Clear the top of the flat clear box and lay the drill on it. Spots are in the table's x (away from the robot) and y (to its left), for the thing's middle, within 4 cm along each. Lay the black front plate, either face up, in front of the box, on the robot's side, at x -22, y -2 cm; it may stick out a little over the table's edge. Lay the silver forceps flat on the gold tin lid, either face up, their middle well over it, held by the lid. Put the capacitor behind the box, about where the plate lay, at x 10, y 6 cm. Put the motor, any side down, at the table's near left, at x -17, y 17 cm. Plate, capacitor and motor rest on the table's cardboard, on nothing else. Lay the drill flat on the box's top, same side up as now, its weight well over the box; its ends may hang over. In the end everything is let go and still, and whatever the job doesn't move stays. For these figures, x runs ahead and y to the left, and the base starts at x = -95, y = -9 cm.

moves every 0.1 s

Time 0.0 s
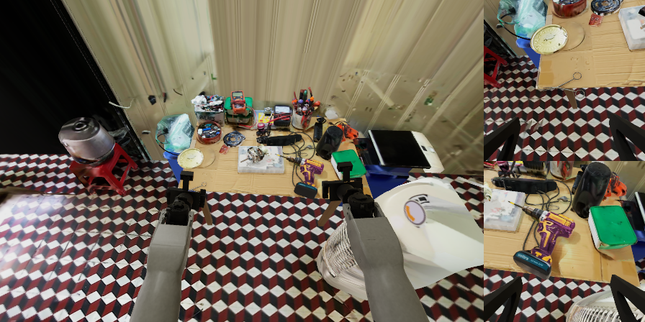C552 R588680363507559580599487501089e581653211 L446687358491564576599516498089e453653208 E500551

B505501501
R497503499 L495501499 B510502500
R496503499 L495501499 B515502500
R498503499 L497501499 B518503500
R499502499 B519504500
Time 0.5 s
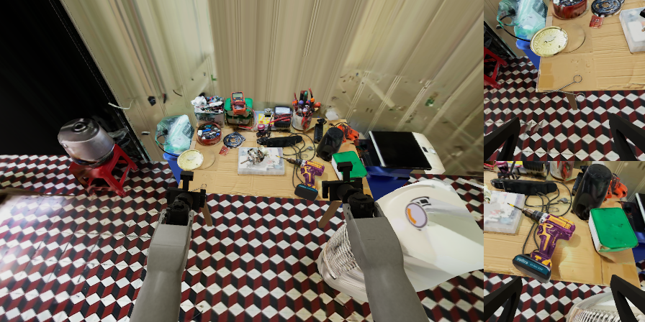C552 R586676366506559580599487502089e579649214 L443684361491564576599516498089e451649211 E500551

B519504500
B519504500
B520504500
B520504500
B520504500
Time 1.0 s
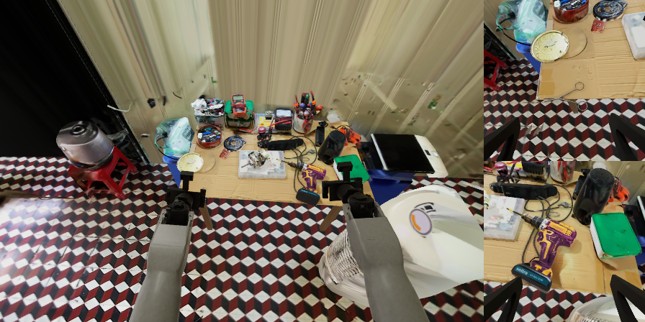C553 R587677364507559580599487501089e580650212 L445685360491564576599516498089e452650209 E500551

B520504500
B519504500
B519505500
B519505500
B519505500
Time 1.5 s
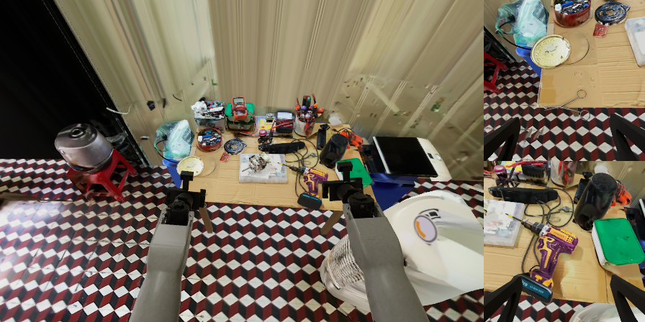C552 R587679365507559580599487501089e580652214 L445687361491564576599516498089e452652211 E500551

B519504500
B520504500
B520504500
B520504500
B520504500
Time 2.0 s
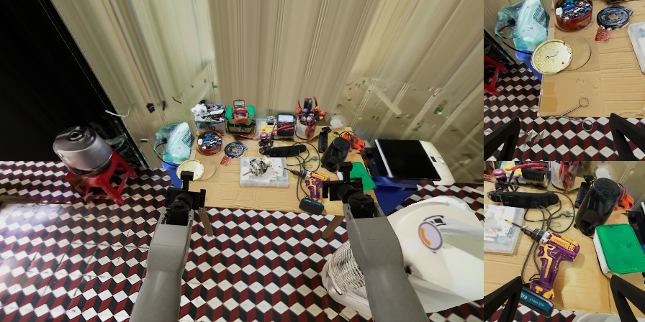C552 R588678364508559580599487500089e579651213 L446685362492564577599516496089e451651212 E500551

B519504500
B519504500
B519505500
B519505500
B519505500
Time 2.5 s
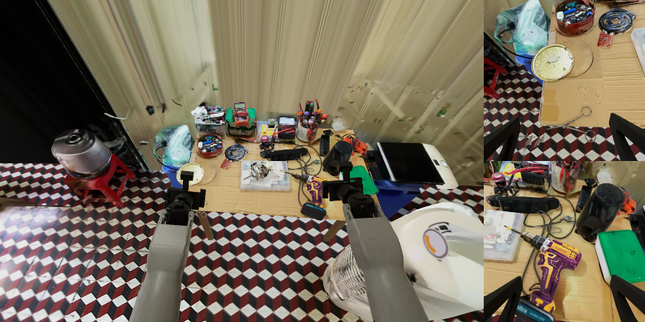C552 R588677365506559580599487502089e583650213 L446684359490564576599516499089e455650209 E500551

B520504500
B520504500
B520504500
B520504500
B519504500
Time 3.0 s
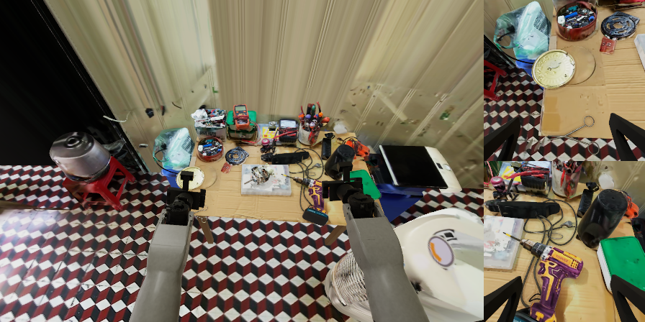C552 R587678364506559580599487502089e580651212 L444685359491564576599516498089e452651208 E500551

B519504500
B519504500
B519504500
B519505500
B519505500
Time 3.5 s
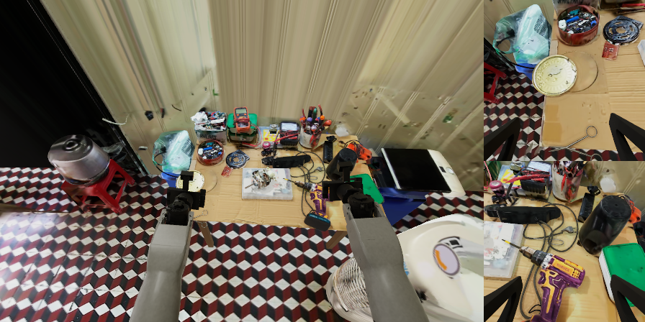C552 R586681363507559580599487501089e579654211 L443689358491564576599516498089e450654208 E500551

B520505500
B520504500
B520504500
B520504500
B519504500
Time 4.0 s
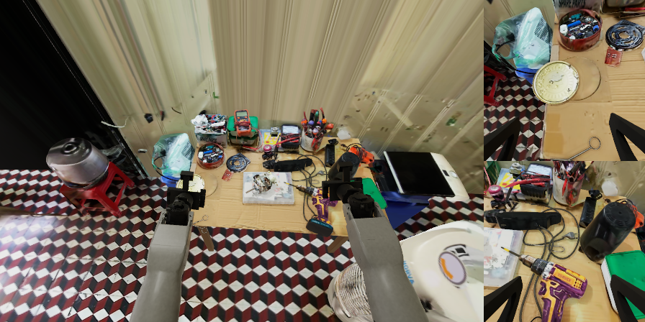C552 R588677366507559580599487501089e580650214 L446685362492564576599516498089e452650212 E500551

B519504500
B519504500
B519504500
B519505500
B520505500
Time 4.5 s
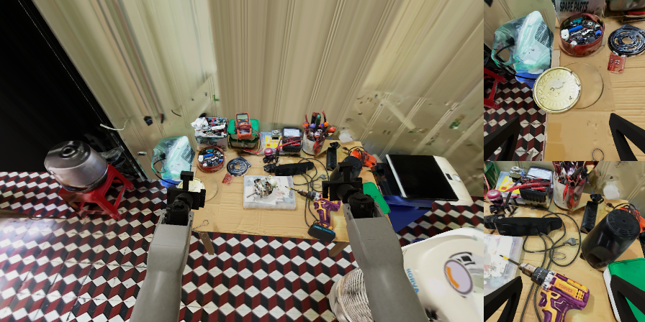C552 R587679362508559580599487500089e578652211 L444686360492564577599516497089e450652209 E500551

B520505500
B520504500
B520504500
B519504500
B519504500
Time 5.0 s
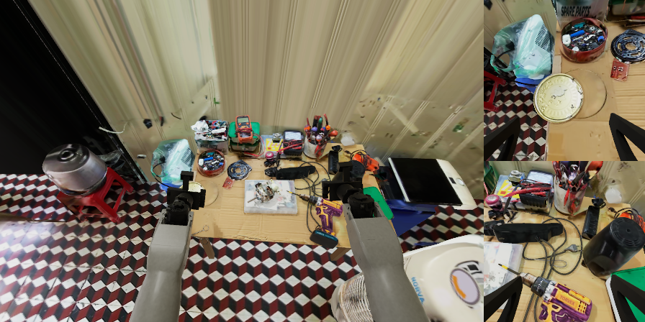C552 R584676361507559580599487501089e577649209 L442684356491564576599516498089e449649206 E500551

B519504500
B519504500
B519504500
B519504500
B520505500
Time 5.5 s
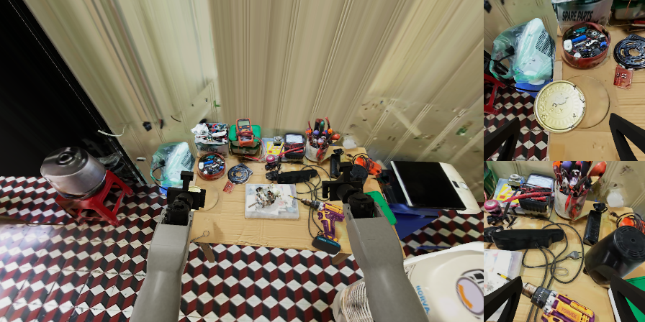C552 R589680364506559580599487502089e583653212 L447687359491564576599516498089e455653209 E500551

B520505500
B520505500
B520504500
B519504500
B519504500
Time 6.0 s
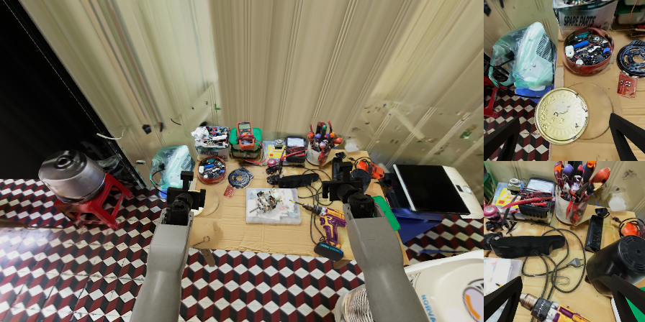C552 R586678366507559580599487501089e579651214 L444686362491564576599516498089e451651211 E500551

B519504500
B519504500
B520504500
B520504500
B520505500
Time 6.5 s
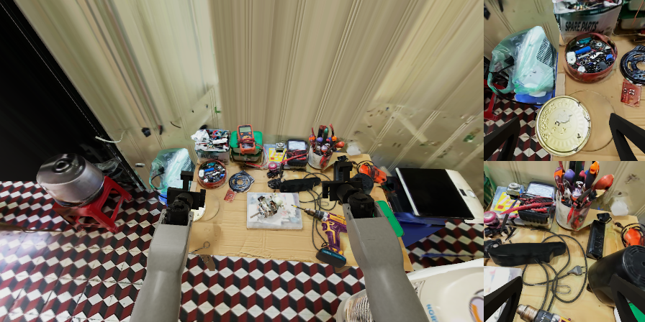C552 R587681361507559580599487501089e580654209 L445689357492564576599516498089e452654207 E500551

B519505500
B519505500
B519504500
B519504500
B520504500
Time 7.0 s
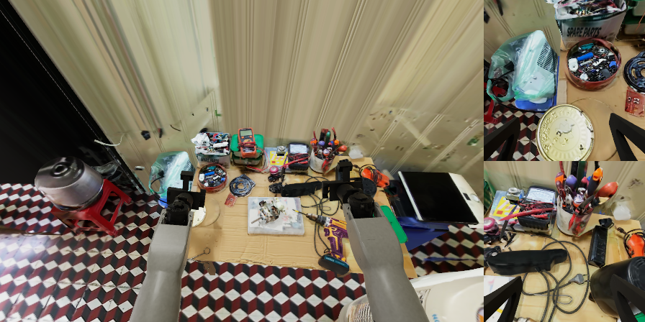C552 R586681362508559580599487500089e577654210 L444688360493564577599516496089e448654209 E500551

B520504500
B520504500
B520504500
B519504500
B519504500
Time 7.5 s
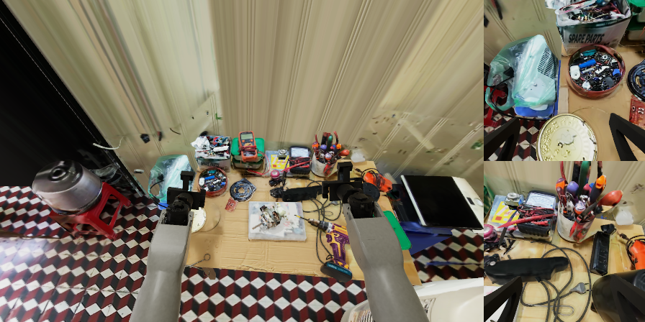C552 R590680368507559580599487501089e583653216 L447688364491564576599516498089e454653214 E500551

B519505500
B519505500
B519505500
B519504500
B520504500
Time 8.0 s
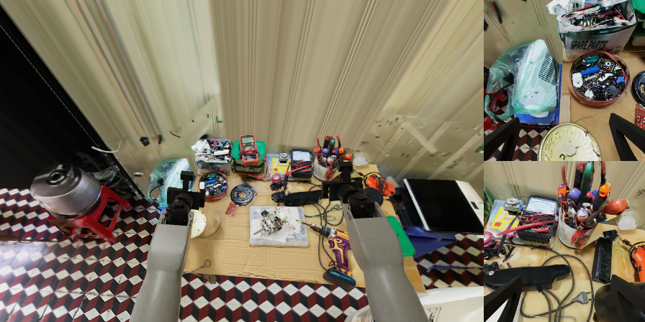C552 R588678363507559580599487501089e580651211 L445685359492564576599516497089e452651209 E500551

B520504500
B520504500
B520504500
B519504500
B519504500
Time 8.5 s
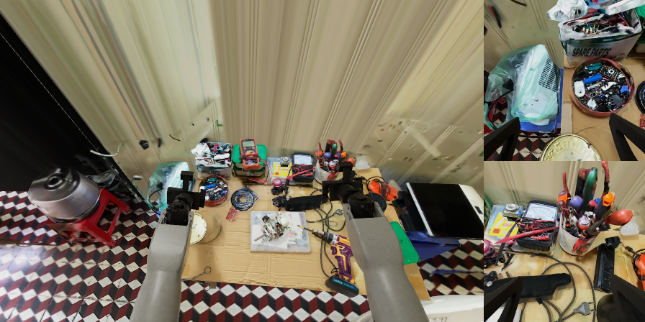C552 R585679364507559580599487501089e578652212 L443687359491564576599516498089e450652209 E500551

B519505500
B519505500
B519505500
B515504500
B510503500
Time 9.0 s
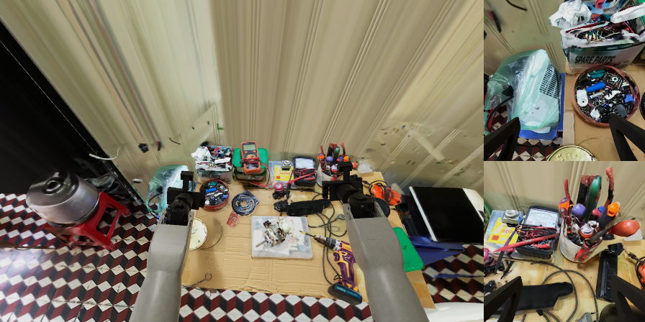C552 R586680360507559580599487501089e579653208 L444687355491564576599516498089e451653205 E500551

B505502500
hold
hold
hold
L501504490497504502460
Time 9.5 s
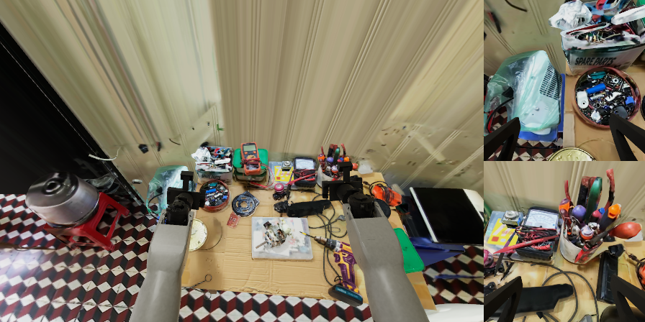C552 R586680360507559580599487501089e579653208 L444687355491564576599516498089e451653205 E500551

L502508481495509503460
L499512469492513505460
L495515462490515508475
L494511473493510506491
L495510475493511505500
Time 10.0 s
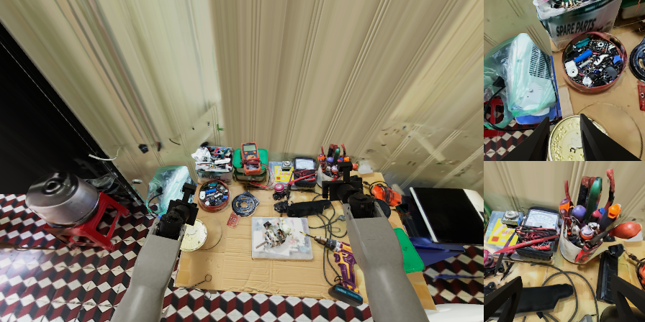C552 R586680360507559580599487501089e579653208 L445693342501573569595521476030e434649196 E500551

L501511470492513505500
L501507476494511505500
L493510473493510507500
L498512469492513506500
L499510476494510504500
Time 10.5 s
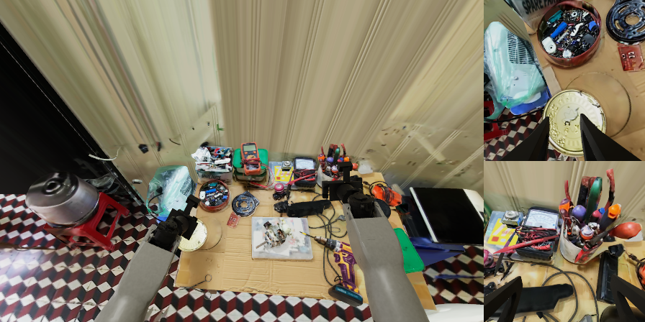C552 R586680360507559580599487501089e579653208 L447697329509581559586523455030e420644192 E500551

L495510474494511505500
L500511470492514506500
L500508476493511505500
L493508476494510506500
L497510471492513506500e473483498
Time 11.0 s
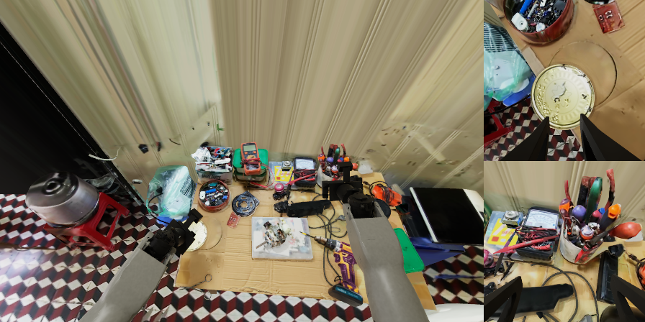C552 R586680360507559580599487501089e579653208 L447702317512587547574524437030e406636190 E500551

L500508476494510504500
L497509475494510505500
L499511470492513506500
L500508477494511504500
L493506480495511505500
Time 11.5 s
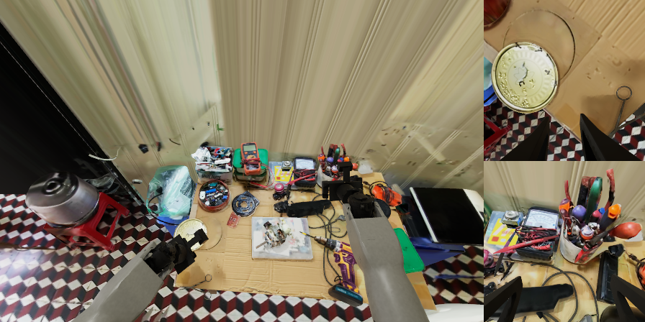C552 R586680360507559580599487501089e579653208 L449707302515594532559518421030e396629190 E500551

L496507477494513506500
L500506479494511504500
L497507478494511505500
L498509474493514506500e487489507
L500506483495510504500e493494504
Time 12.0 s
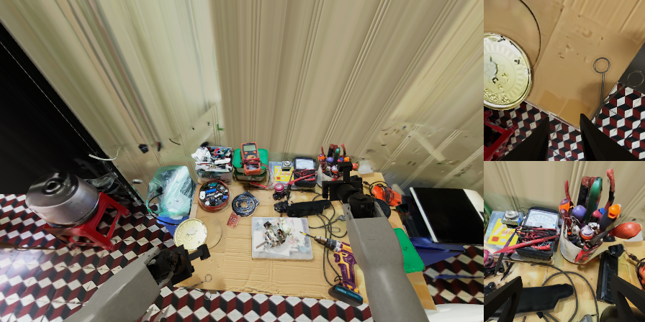C552 R586680360507559580599487501089e579653208 L448711291511598519539513409030e388623194 E500551

L499507483494510504500
L501512478492514505500
L499516477491516506500
L494513488494512506500
L495512493496509505500e502503508
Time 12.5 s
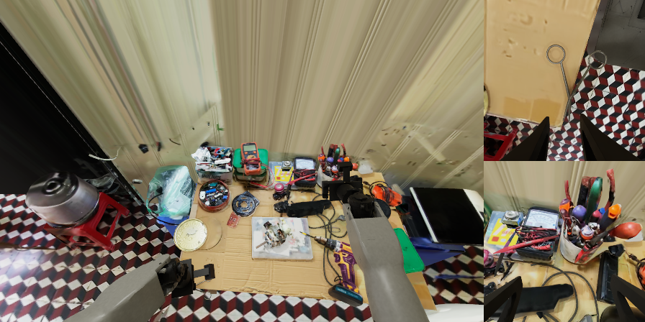C552 R586680360507559580599487501089e579653208 L450718279506600504517503402030e384620200 E500551

L497507498498506502500e504504502
L500509497498505501500
L502511494496504501500
L501510498497504502500
L501508501498504501500
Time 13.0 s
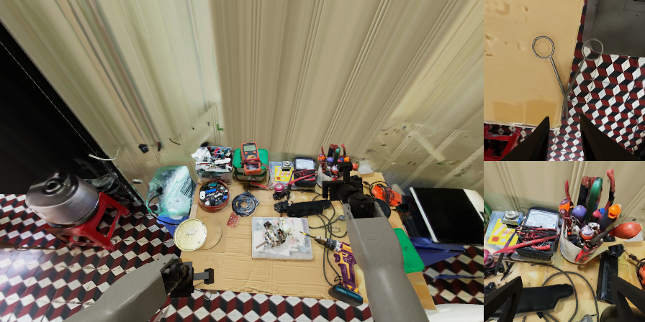C552 R586680360507559580599487501089e579653208 L448722278503600499510499400030e386622202 E500551

L501507502499504501500e507507501
L501507499498503501500e508508499
L504509496498503501500
L503508496498502500500
L499504500
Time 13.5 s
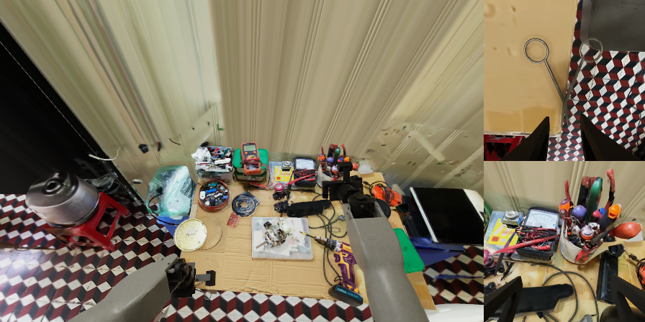C552 R586680360507559580599487501089e579653208 L448725278501600497505497400030e388624202 E500551

hold
hold
hold
L501508500
L500514500500501500500
L500515499
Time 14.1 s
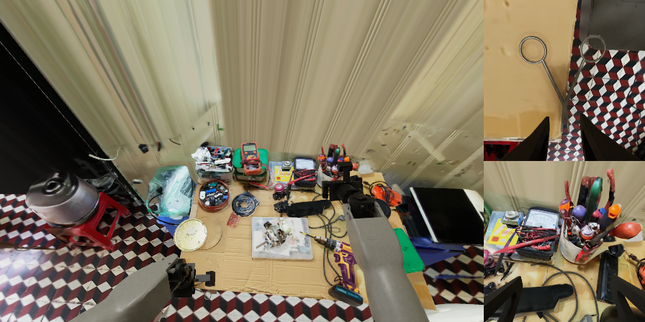C552 R586680360507559580599487501089e579653208 L448728277501600495504495400030e389625202 E500551

L501512499
L501510501
L500509501
L501508500
L501506500
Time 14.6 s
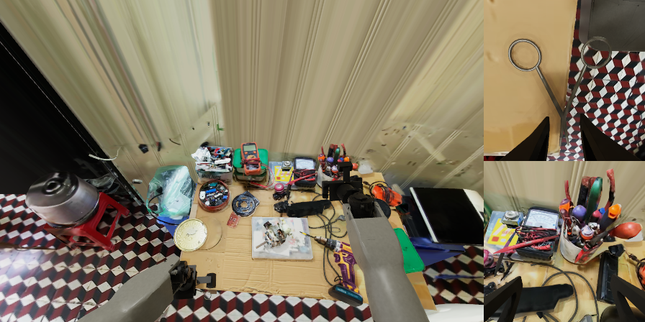C552 R586680360507559580599487501089e579653208 L448732277501600495504495400030e391627202 E500551

L500506500e507506496
L500507500e507506495
L502507497
L501504498
L500502499
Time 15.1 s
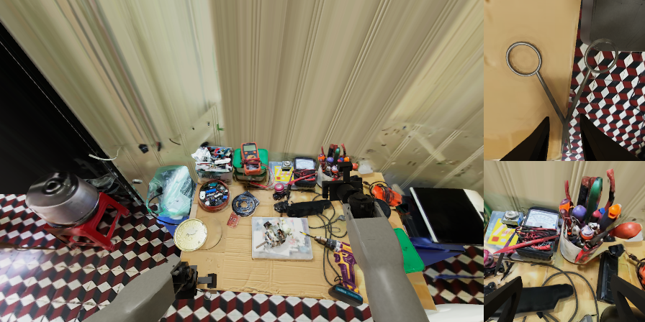C552 R586680360507559580599487501089e579653208 L448734277501600496503496400030e393628201 E500551

L500502499
L500502499
L500502499
L500502498
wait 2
L499501500500500500470
L499501500500500500470
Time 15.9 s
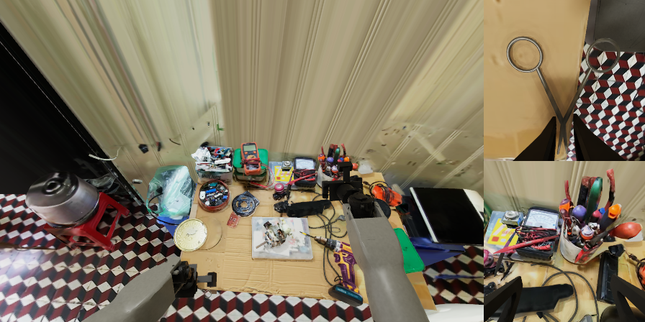C552 R586680360507559580599487501089e579653208 L448734279501600499503499400013e393628201 E500551

L499500497499500500483
L500500496498500500492
L500500496498500500492
L500500496499500500492
L500487499
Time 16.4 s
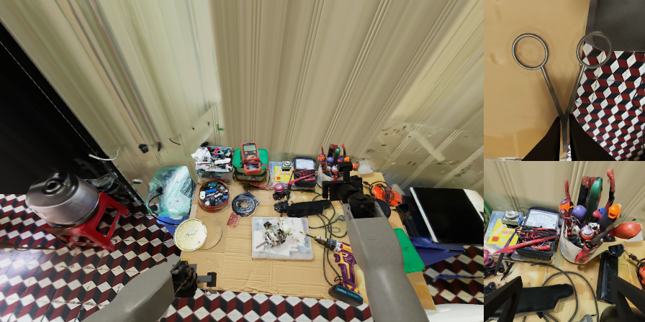C552 R586680360507559580599487501089e579653208 L448734279501600497504497400009e393628202 E500551

L500475500
L497471513
L491473531
L490481545
L489488551503500500492
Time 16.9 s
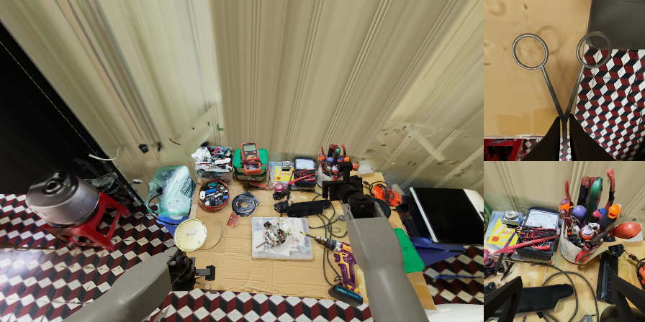C552 R586680360507559580599487501089e579653208 L448726282501600494503494400009e390626205 E500551

L490494549
L491496547
L496496547
L495495547
L497495535
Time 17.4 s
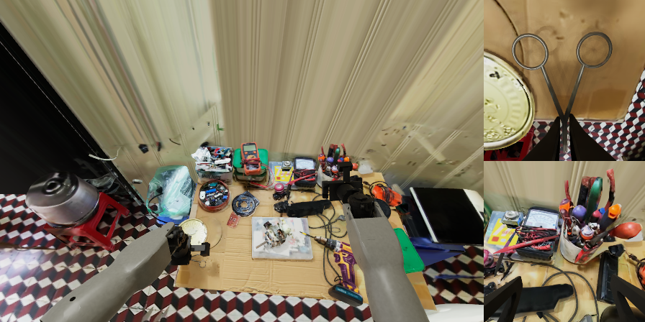C552 R586680360507559580599487501089e579653208 L441725302500600495503495400009e394628217 E500551

L496495535
L494496537
L494497543
L498494535
L499496531
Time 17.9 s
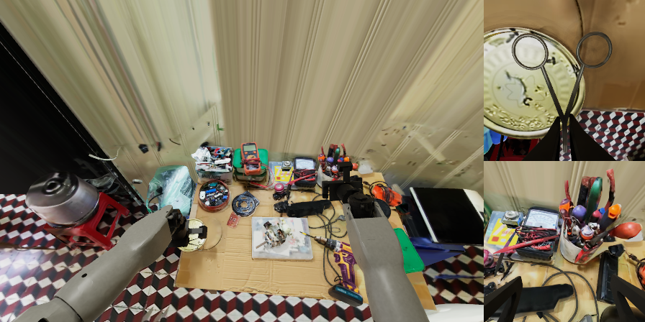C552 R586680360507559580599487501089e579653208 L438725317501600495504495400009e398630227 E500551

L497501526
L498503525
L500500523
L500501517
L501504512
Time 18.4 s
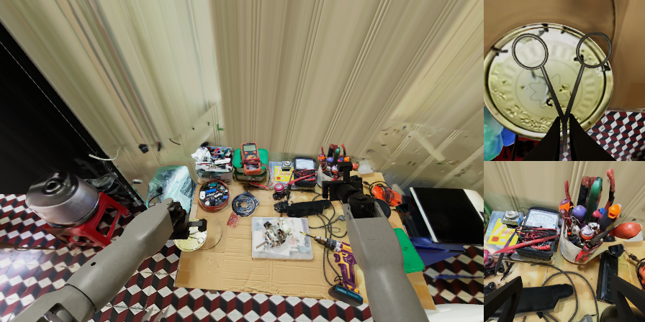C552 R586680360507559580599487501089e579653208 L436727323501600495504495400009e402631232 E500551

L501506508
L502506506
L503505508
L502504509
L502503509
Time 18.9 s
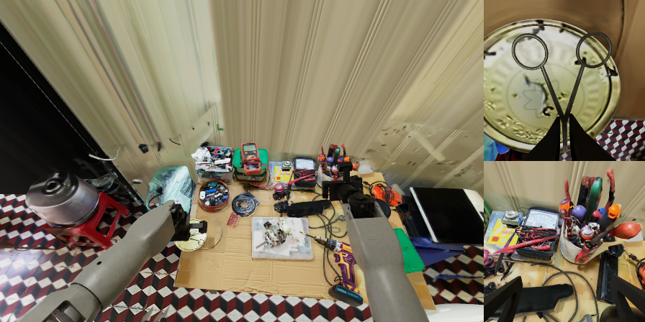C552 R586680360507559580599487501089e579653208 L436732323501600493504493400009e404632233 E500551

L502500509
L502498508
L502496508
L501496508
L501496508
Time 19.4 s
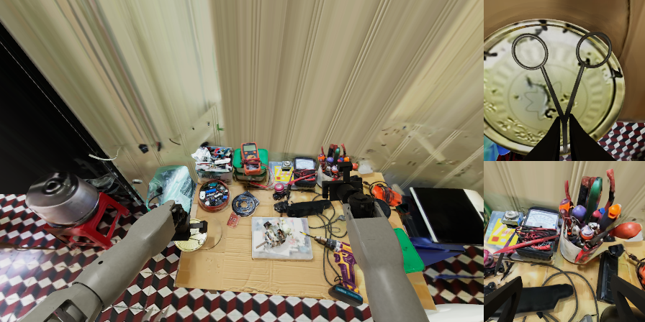C552 R586680360507559580599487501089e579653208 L436732324501600494504494400009e404633233 E500551

L501497506
L501498504
hold
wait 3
L500500500500500500516
L500500500500500500516
